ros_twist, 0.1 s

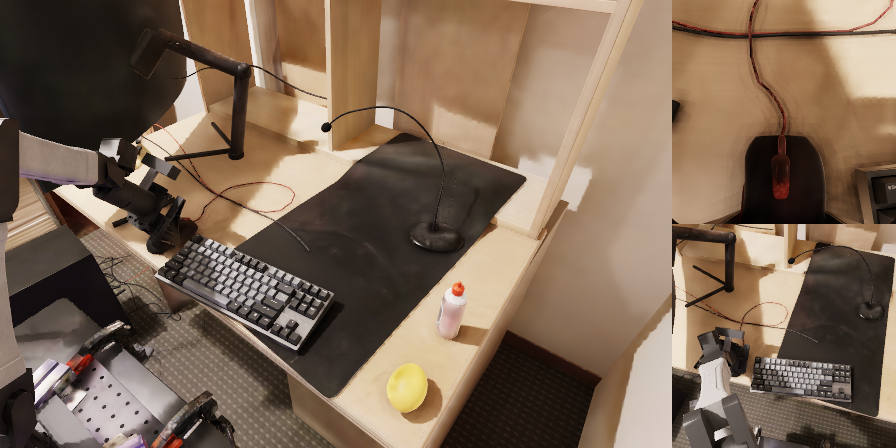R 403 242 20, 57 -1 -82, -1 -100 0, 64. Camera 78 -477 628, 62 45 -65, 58 -81 -1

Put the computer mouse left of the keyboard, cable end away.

twist: {linear: {x: -0.006, y: -0.001, z: -0.006}, angular: {x: 0.00, y: 0.00, z: 0.00}}
gripper: {position: 0.049}
